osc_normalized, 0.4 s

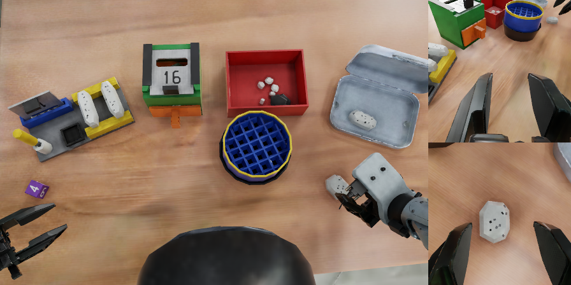R 188 -230 52, 46 30 -84, 59 -80 3, 53. L 147 247 151, 48 -81 -34, -85 -53 7, 32. Camera 113 16 689, 25 -1 -97, -4 -100 0

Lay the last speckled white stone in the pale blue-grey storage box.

[-0.001, 0.002, 0.001, 0.010, -0.003, 0.000, -0.33, 0.000, 0.000, 0.000, 0.000, 0.000, 0.000, 0.24]
